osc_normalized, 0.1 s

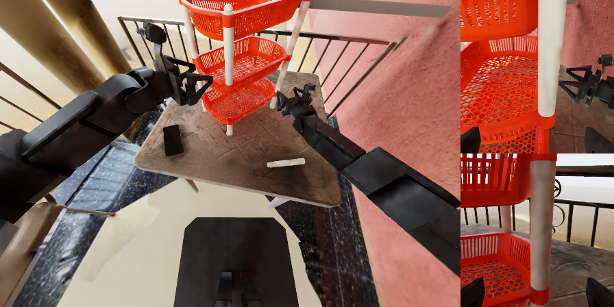R 724 -209 141, 95 28 10, 28 -96 2, 74. L 571 103 306, 66 -74 -14, -74 -67 0, 74. Base. Camera 216 24 511, 50 1 -87, 0 -100 -1

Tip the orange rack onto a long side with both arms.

[0.018, 0.001, -0.002, 0.000, 0.000, 0.000, -0.50, 0.004, -0.030, -0.003, -0.009, 0.004, -0.010, -0.50, 0.000, 0.000, 0.000]
